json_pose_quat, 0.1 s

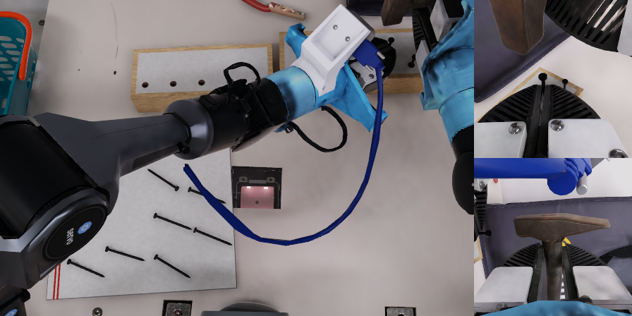R 413 -167 180, 98 13 -13, 14 -4 99, 19. L 395 -128 90, 57 -73 -38, -79 -61 -1, 2. Camera 1 -1 708, 37 8 -93, 4 -100 -7
{"right": {"position": [0.413, -0.167, 0.180], "rotation": [0.419, 0.511, 0.552, 0.509], "gripper": 0.019}, "left": {"position": [0.395, -0.128, 0.090], "rotation": [0.242, 0.744, -0.370, 0.501], "gripper": 0.002}}

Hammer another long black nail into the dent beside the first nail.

{"right": {"position": [0.413, -0.164, 0.180], "rotation": [0.418, 0.510, 0.552, 0.511], "gripper": 0.000}, "left": {"position": [0.395, -0.128, 0.080], "rotation": [0.239, 0.746, -0.371, 0.498], "gripper": 0.000}}
